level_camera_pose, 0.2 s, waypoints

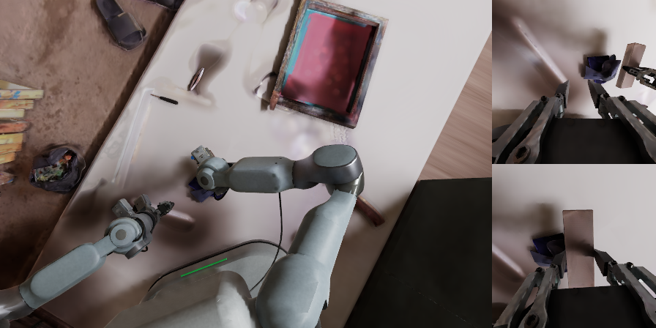R -107 1230 65, -6 99 10, 81 -1 59, 50. L -264 1160 -73, 18 97 19, 73 -26 63, 35. Camera 1321, 0 100 7, 100 0 0
R473807266494599510581499559050 L434790232518597519573474563035

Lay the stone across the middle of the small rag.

R468807259493599509575499566010 L434790232518597519573474563036
